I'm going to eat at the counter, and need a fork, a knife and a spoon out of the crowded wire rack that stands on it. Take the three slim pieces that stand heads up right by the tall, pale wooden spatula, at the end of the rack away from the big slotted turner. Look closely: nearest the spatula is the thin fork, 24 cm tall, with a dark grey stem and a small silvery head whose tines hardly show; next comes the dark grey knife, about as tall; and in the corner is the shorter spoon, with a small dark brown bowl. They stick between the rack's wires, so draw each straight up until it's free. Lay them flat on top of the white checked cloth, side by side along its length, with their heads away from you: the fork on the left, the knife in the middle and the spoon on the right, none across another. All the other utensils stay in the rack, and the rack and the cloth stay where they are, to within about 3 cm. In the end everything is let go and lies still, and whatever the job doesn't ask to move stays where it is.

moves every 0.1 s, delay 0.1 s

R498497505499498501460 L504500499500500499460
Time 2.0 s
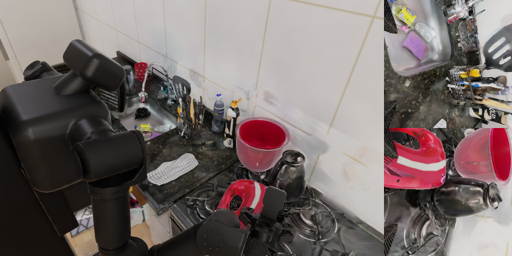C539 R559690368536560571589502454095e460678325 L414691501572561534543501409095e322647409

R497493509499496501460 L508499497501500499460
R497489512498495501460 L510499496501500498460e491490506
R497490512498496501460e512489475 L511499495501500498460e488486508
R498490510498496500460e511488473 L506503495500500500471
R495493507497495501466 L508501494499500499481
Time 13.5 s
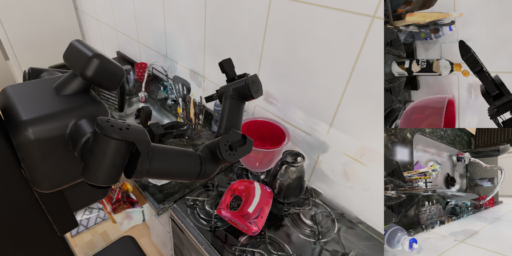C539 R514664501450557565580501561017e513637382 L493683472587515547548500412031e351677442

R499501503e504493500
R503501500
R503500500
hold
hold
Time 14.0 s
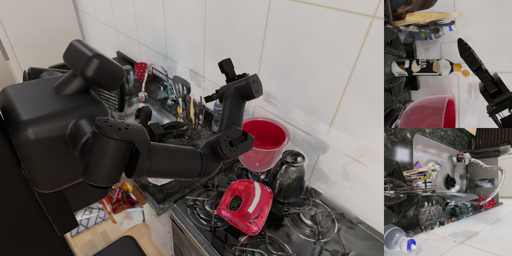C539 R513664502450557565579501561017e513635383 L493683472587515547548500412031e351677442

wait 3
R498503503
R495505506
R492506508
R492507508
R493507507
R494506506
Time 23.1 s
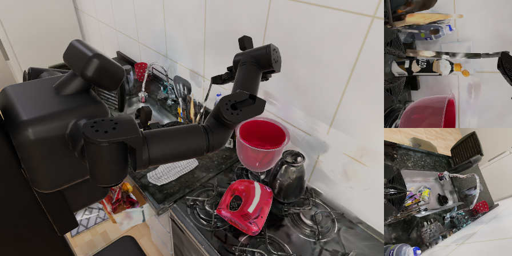C539 R516641492437554556577537551001e518611386 L493683472587515547548500412031e351677442

R500514496497501504500
R499517496496501505500
R499517495496501505500
R499517495496502505500
R500517495497502505500
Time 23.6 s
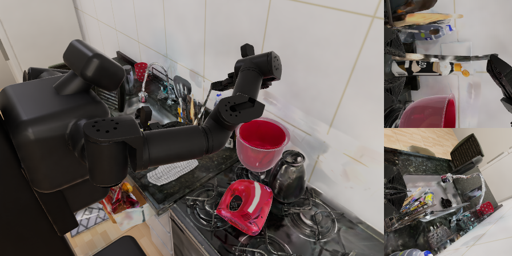C539 R516647490434552554575546548001e517613387 L493683472587515547548500412031e351677442

R501513497498501503500
R500512496497501504500e500500499
R498513495496501504500
R501516494496502503500
R501515494497502504500
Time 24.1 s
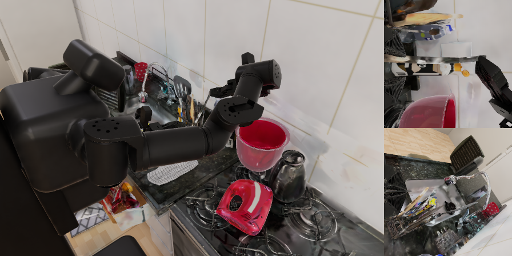C539 R514653489431550552572553545001e517615387 L493683472587515547548500412031e351677442

R500517494496502505500
R500516494496502505500
R496514494497501505500
R493512494497501504500
R494511493497501503500
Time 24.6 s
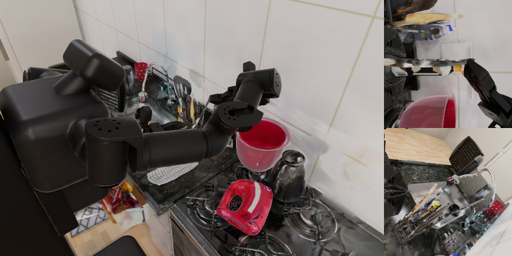C539 R513660486429548551569560540001e517618386 L493683472587515547548500412031e351677442

R496509494498501503500
R497509494498501503500
R496508495498501502500
R497506495499501502500
R497504495
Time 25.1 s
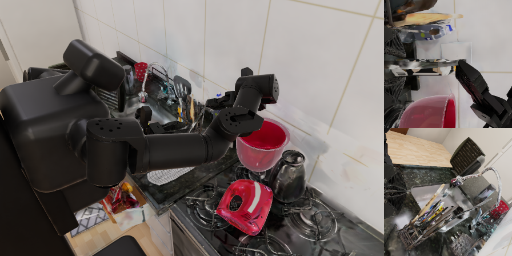C539 R510663484427547550567564538001e517621384 L493683472587515547548500412031e351677442

R497504495499501501500
R496503496
R497502497
R498502497499501501500
R498502497
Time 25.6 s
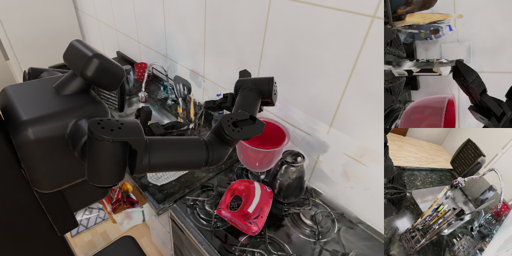C539 R508664483427546550566565537001e518623382 L493683472587515547548500412031e351677442

R498502497
R498502496
R498502496499501501500
R498503497
R498503497
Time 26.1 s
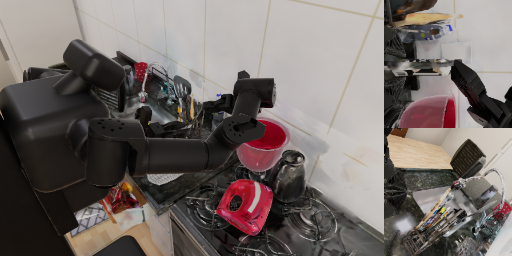C539 R506664482427546550566566536001e519625380 L493683472587515547548500412031e351677442

R497502497
R498502496500500501500
R498502497
R500502498
hold
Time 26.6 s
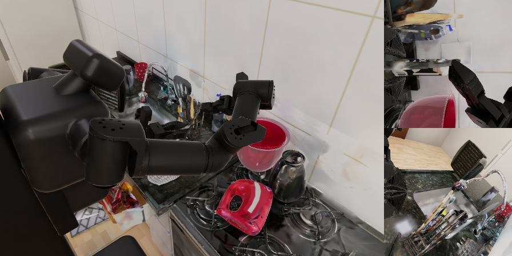C539 R504665481426546550565566536001e519626379 L493683472587515547548500412031e351677442

R502501499
R502501499
R502501499
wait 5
L501502501
L502503502
L502503503
L501501502
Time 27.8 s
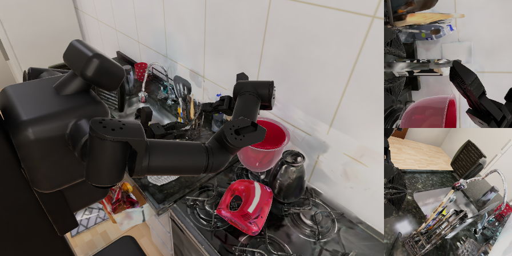C539 R505665480426546550565567536001e519626379 L494684473587516547547500412031e351677442

hold
hold
hold
L501500501499500500468
L501500501499500500468
L500500501500500500477
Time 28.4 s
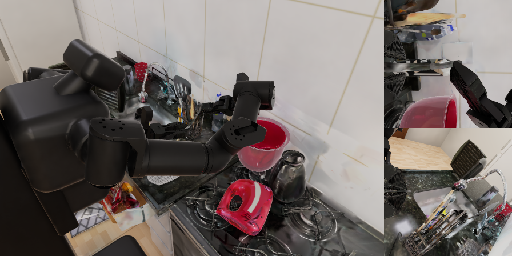C539 R505665480426546550566567536001e519626379 L494684473587516547547500412015e351677442

L500499500500500500485
L500499500500500500485
L500499500500500500485
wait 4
R500500500499500500516
R500500500499500500516
R499500500500500500513
R498499501500500500506
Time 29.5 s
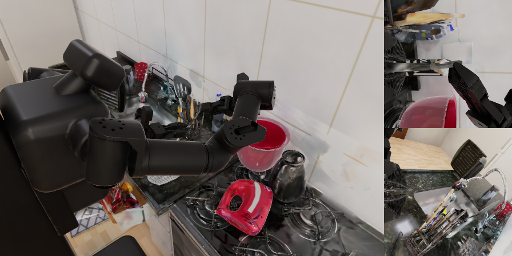C539 R505665480427546550566567535014e519626379 L494684473587516547547500412015e351677442

hold
hold
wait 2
R503495502 L496505498
R507491504 L493510496
R509490505 L490515494
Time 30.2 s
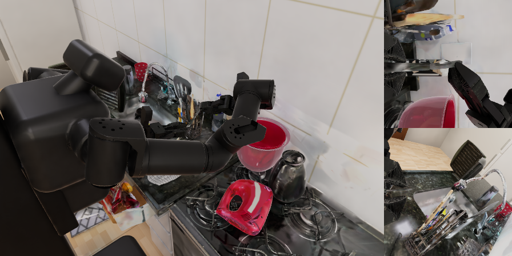C539 R505664481426545550565567535016e519625379 L494684473587515547548499412015e351677442

R508495506502499496500 L491516492497500505490
R507500507504498493500 L492516491496499508490
R506503506504498492500 L493512490495499508490
R505503506504498493500 L493512489495500508490
R504502504503498495500 L495508492496500505490
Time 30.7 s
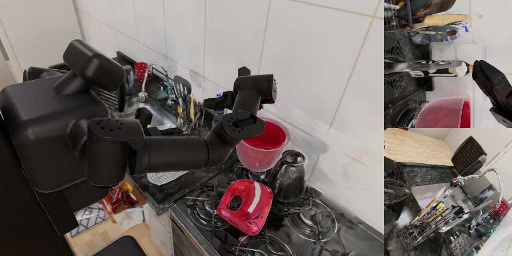C539 R509663484430549551570558540016e518622381 L489692469584528547549500413015e349677439

R504504504503498494500 L495508493496499506490
R505505506504498492500 L494512493495499508490
R505506507505497491500 L495510491494499508490
R505507505504498492500 L495508494495499507490
R505507504504498492500 L495507493495499507490
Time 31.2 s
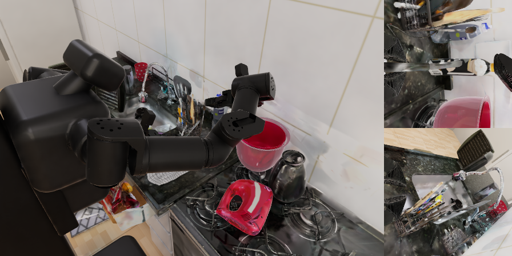C539 R511664488434554552575546547016e518623381 L486697465579542545550499413015e353678435

R505507505504498492500 L494509494495498509490e514505498
R506508505504498492500 L495509492495498509490e517506499
R505507504504498492500 L497506495496499507490
R505507504504498492500 L497508494495499507490
R505508505504497492500 L495509494495499508490
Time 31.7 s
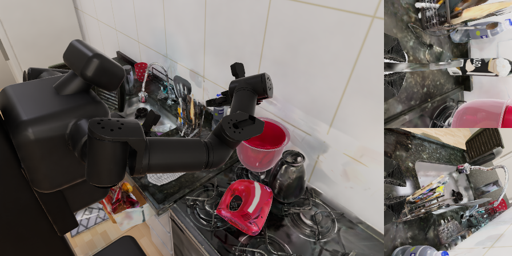C539 R514666491440558555579531553016e519624380 L483703462570558542553499415015e360681432

R505509506504497491500 L495509493495499508490e519504494
R504508506504498492500 L496508494495499507490e517504498
R502508507504498493500 L496510496496499507490
R503509507504498493500 L495511495496499508490
R503510508504498492500 L495512493495499508490
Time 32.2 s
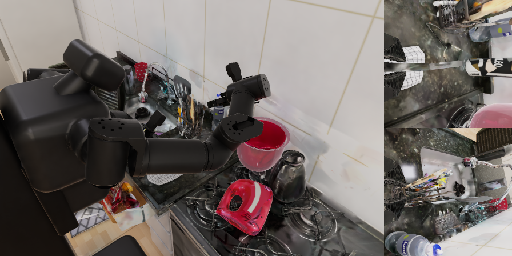C539 R516669495446562557580515558016e518625380 L480708458560571538554500416015e369682428

R501510508504498492500 L495511493495498508490e518503503
R499507505502498495500 L497507497497499505490
R497507505501499497500 L499509501498500504490
R497508507501499497500 L497511498498499504490
R497509508501499497500 L497512496497499504490e504501506
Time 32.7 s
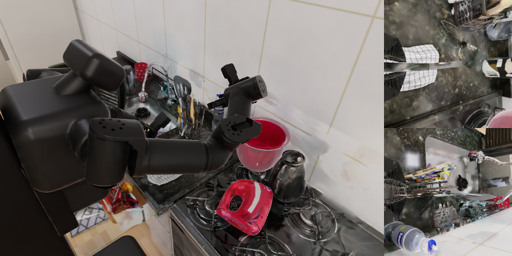C539 R516672499451564559579505561016e517627381 L479713456552578535556500417015e375683427

R497510507501499498500 L497510495497500504490e503501509
R497509506501499498500 L497510497499500504490
R498508506 L498509498499500504490
R498507505501499498500 L498508496498500503490
R499505504 L499506497e499501515
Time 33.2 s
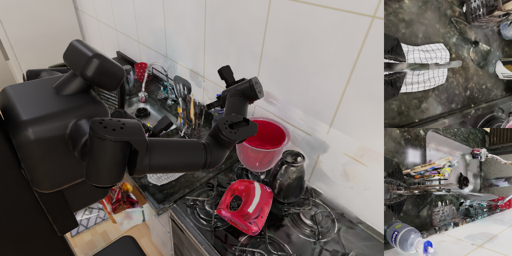C539 R515675502452564560579501562016e516628383 L477717454546583532557500418015e376683429

R499504501 L499506499499500501490e494501522
R499503500 L499507500
R500502500 L500506499
R500502500 L500506498e495499519
R500502500 L499506498e494499523
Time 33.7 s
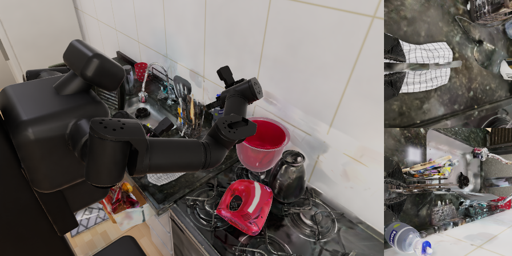C539 R515676502452564560578500562016e515628384 L477720454546583531557499418015e375684435

L499506500
L499505498
Re503495498 L499505498
Re503495498 L499506498e498499512
R503499499 L499507498e498499513
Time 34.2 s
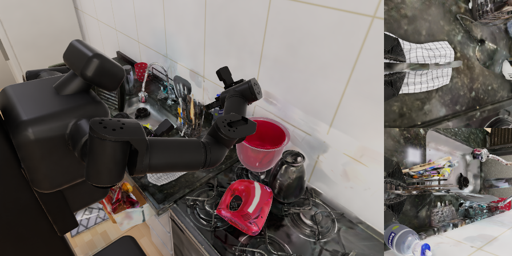C539 R514677503452564560578500563016e515628384 L477722454546583531557499418015e373683440

R502499499 L499506499
L499505499500501501490
L499506499
L499504499
L499502499e500499507
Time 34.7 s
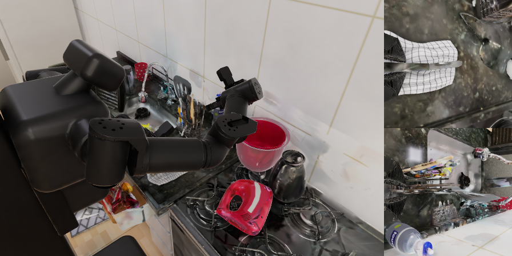C539 R515677502452564560578500562016e516627384 L477724454545584531557500418015e372683443

Le500499507
hold
hold
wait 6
R497504504 L500500500500500500516
R495507508 L500500500500500500516
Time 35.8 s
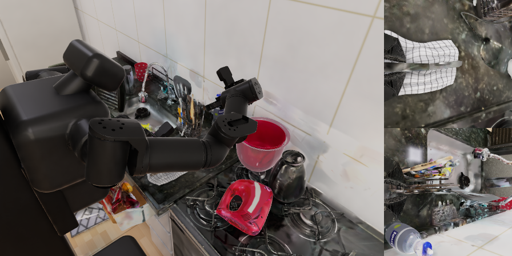C539 R515677503452564560578500562016e516627384 L477724454545584531557500418016e372683444

R494508507 L500500500500500500514
R494507505 L500494500500500500507
R495507504 L500488500
R495508505 L502483501
R495508505 L503483502e507500507
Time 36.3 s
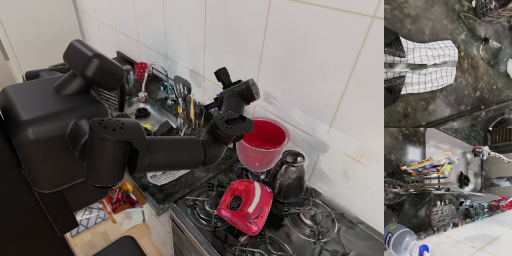C539 R513679505452564560578500562016e514628387 L476721453545584531556500417030e372683445

R496506503 L503489502e504499510
R496504503 L503490504502500498500
R497505503 L503488503502500496500
R496506504 L504485505503500495500
R496506504 L504485504503501495500
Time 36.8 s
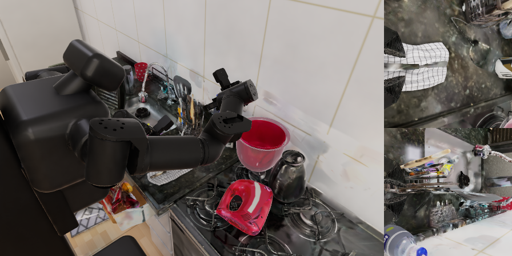C539 R512681507452564560578500562016e513628388 L478715455549581533556500417030e373682447

R496505503 L504486503503501495500
R496505503 L503486504503500495500
R497505502 L502490502501500497500
R498504501 L503491503502501496500
R499503501e501495501 L505489507504501494500
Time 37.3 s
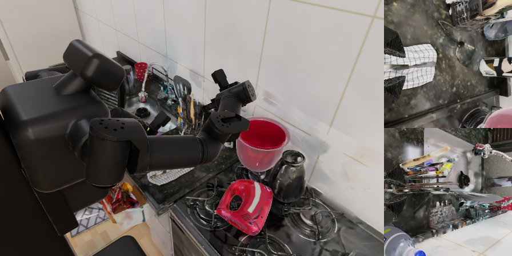C539 R510682508452564560578500562016e512629390 L480709457555576535555499416030e371682450

R499502501e501495501 L505487507505501492500
R502501499 L505488505504501492500
R502500499 L503491503503501494500
L503491504503501494500
L505490505504501493500e489497501
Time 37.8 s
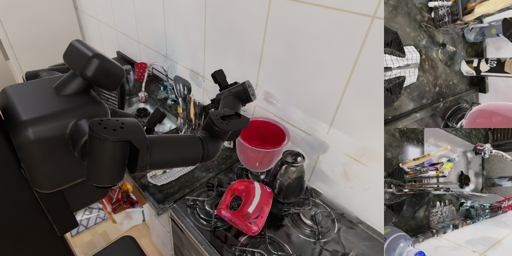C539 R510683508452564560578500562016e512628390 L483703460564566540554499416030e366680453

L505489506505501493500e488496502
L505490505504501493500
L503493504503501495500
L503493503503501495500
L505490505504501493500
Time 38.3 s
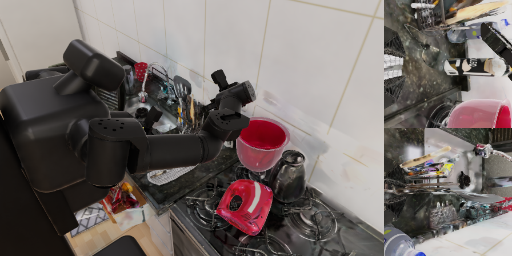C539 R510683508452564560578500562016e512628390 L486698464572554543552499415030e361678456

L505489506505501492500
L504490505505501492500
L502494502503501495500
L502496503502501496500
L504493505503501494500
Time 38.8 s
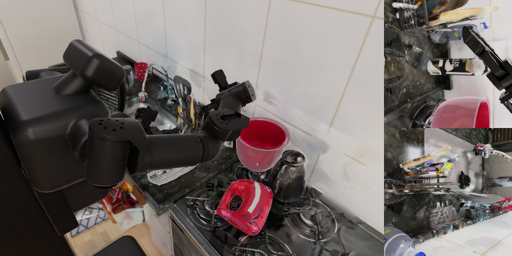C539 R510683508452564560578500562016e512627390 L489692467579541546551499414030e357675460

Re502495500 L504493505504501494500
Re502494500 L503495503503501496500
R503501499 L503495503502501496500
L503494504502501496500
L501496503502500497500
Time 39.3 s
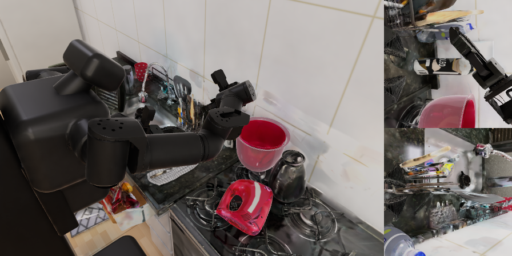C539 R510683508452564560578500562016e512626390 L491688469583531546549499413030e355674462

L501497502502500497500
L502497501502501497500
L502498502502501497500
L502497502502500497500
L501498502
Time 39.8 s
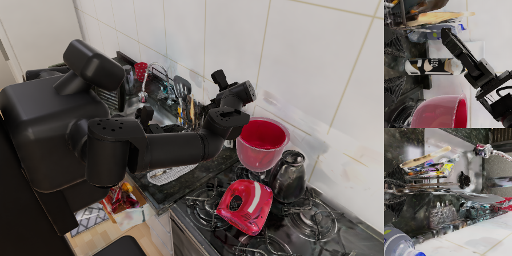C539 R510683508452564560578500562016e512626390 L492686470585525547549500413030e354673463

L501498501501501498500
L502496502501501497500
L501497503502500498500e498501496
L501497502501500498500e498501495
L501497502501500497500
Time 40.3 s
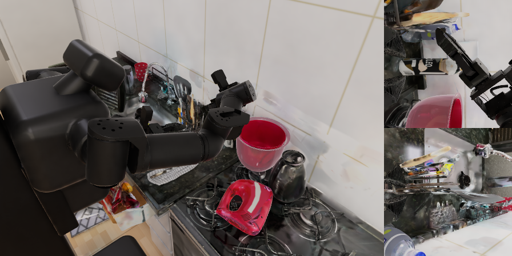C539 R510683508452564560578500562016e512626390 L492685471586521547548500412030e353673463

L502496503502500497500
L502498502
L502497502501500498500
L501497502
L500499501
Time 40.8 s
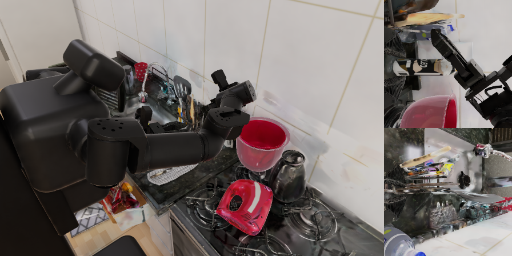C539 R510683508452564560578500562016e512626390 L493683472587516547548500412030e353673462

hold
hold
hold
R500500500500500500484
R500500500500500500484
R500500500500500500490
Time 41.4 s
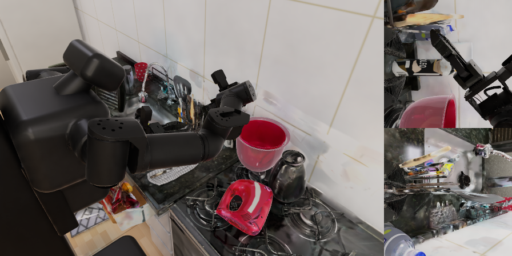C539 R510683508452564560578500562002e512626390 L493683472587516547548500412030e353673462

hold
hold
hold
R500494500
R500488500
R500473501
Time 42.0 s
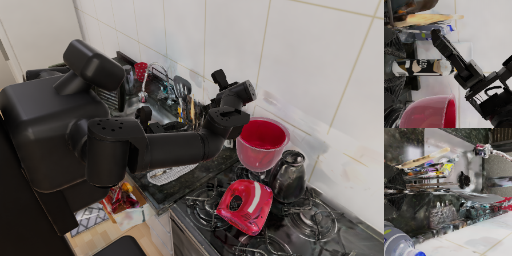C539 R510681508452564560578500562002e513624390 L493683472587516547548500412030e353673462

R500462501
R500448502
R500442501
R499438502
R499439501
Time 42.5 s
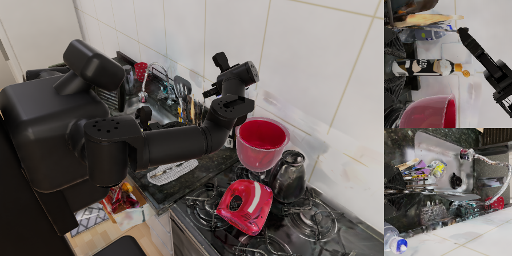C539 R511659508452565560579501562002e515616389 L493683472587516547548500412030e353673462

R499461501
R499484502
Re499504501
R498501500
R496500501
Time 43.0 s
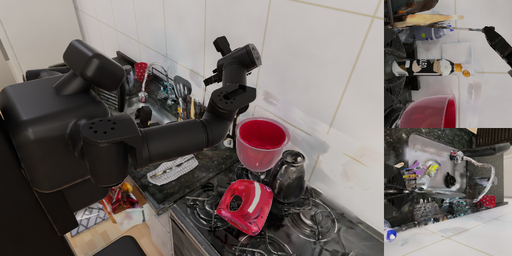C539 R511649508453564560579500562002e516610389 L493683472587516547548500412030e353673462

R496500500
R497500500
hold
hold
hold
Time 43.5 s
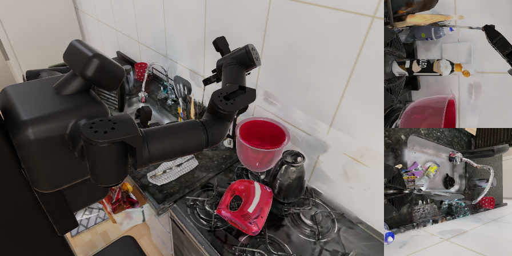C539 R510649508452564560578500562002e516610389 L493683472587516547548500412030e353673462

hold
hold
R504500496
R508500491499501501500
R513500488498501502500
R513500488
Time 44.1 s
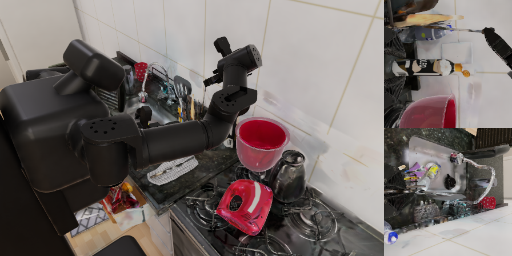C539 R512649506451564559578502562002e517610388 L493683472587516547548500412030e353673462

R513499490499501501500
R511501489497501503500
R509503488496502504500
R510504487496502504500
R509503486496501504500
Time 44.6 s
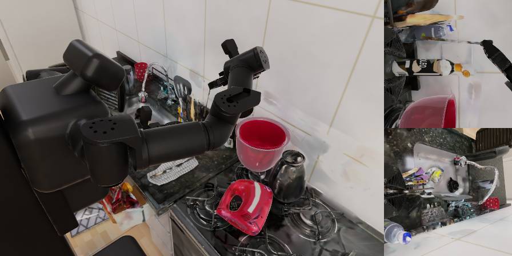C539 R516650500448565556579510561002e518610386 L493683472587516547548500412030e353673462

R510504487496502504500
R509503489496502504500
R505505489495502505500
R501508489494502507500
R498509489493502508500
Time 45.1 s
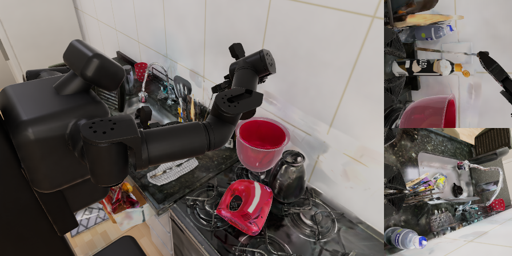C539 R518653494444565552579522558002e518610386 L493683472587516547548500412030e353673462

R498509491493502507500
R496510492493502507500
R495510493493502507500
R495510492493502508500
R495509493494501507500
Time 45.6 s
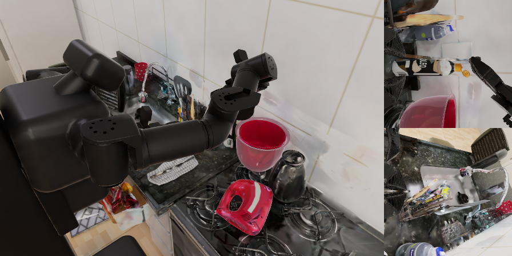C539 R516657489437563546576539552002e516610389 L493683472587516547548500412030e353673462

R495510493494501506500
R493511493493502507500
R493511492493502507500
R493511492493502507500
R496507495496501504500
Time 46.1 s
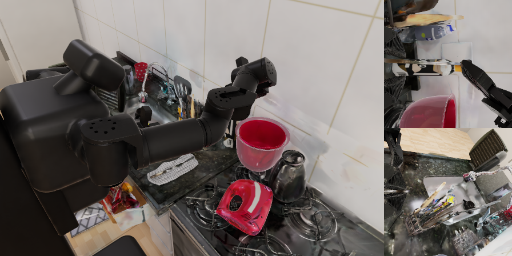C539 R513662485431560540572554544002e514611391 L493683472587516547548500412030e353673462

R494506495497501504500
R492505494497501504500
R492507492496501504500
R493506493496501504500
R494506494497501504500
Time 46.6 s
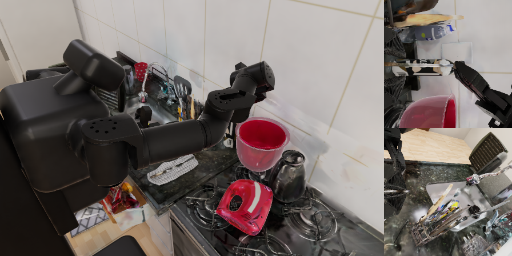C539 R509665482427558537569561540002e514613391 L493683472587516547548500412030e353673462

R494505494497501503500
R495505495498501503500
R496503496
R496502496499501501500
R496501496
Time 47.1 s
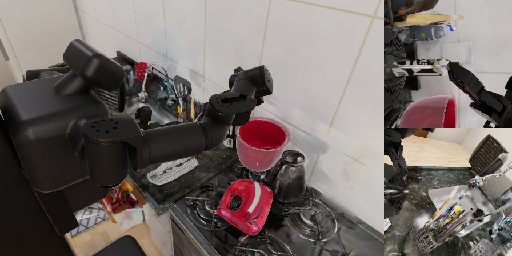C539 R506667480426556536567565537002e515615390 L493683472587516547548500412030e353673462

R496501497
R496501497499500501500
R497501497
R497501497
R497501497
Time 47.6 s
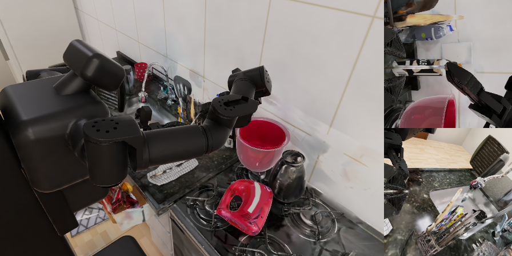C539 R504668479425556535566565536002e516616388 L493683472587516547548500412030e353673462

R497501497
R497501497500501501500
R497501497
R497501497
R497501498499500501500
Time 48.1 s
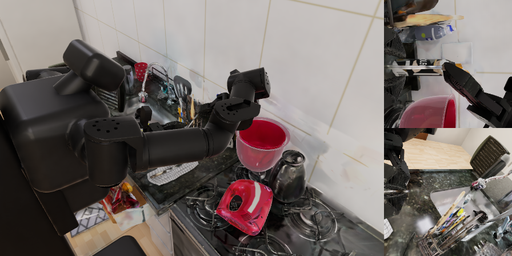C539 R502668478425556536566566536002e517617385 L493683472587516547548500412030e353673462

R497501498
R497501498
R498500499
hold
hold
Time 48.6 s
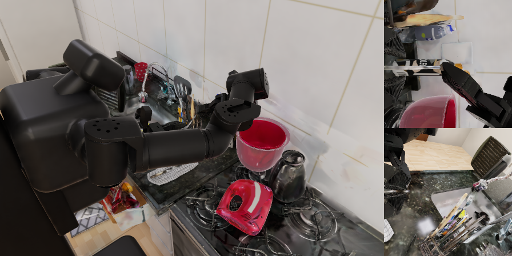C539 R501668477425556535566567535002e518617385 L493683472587516547548500412030e353673462

hold
L500500500500500500469
L500500500500500500469
L501500498500501500477
L501499497500501499490
